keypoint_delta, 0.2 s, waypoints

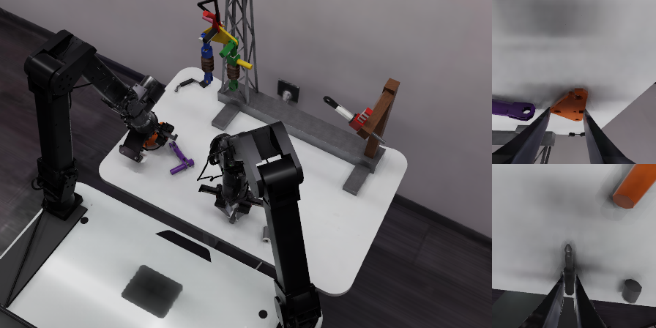R -25 1220 697, -3 99 -11, 96 0 -29, 13. L -235 1219 950, 18 93 31, -86 0 51, 49. Camera 1233, 0 82 57, 100 0 0

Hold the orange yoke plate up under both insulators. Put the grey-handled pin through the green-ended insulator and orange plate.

R501500500513500496488500503 L500501498536502475465502517
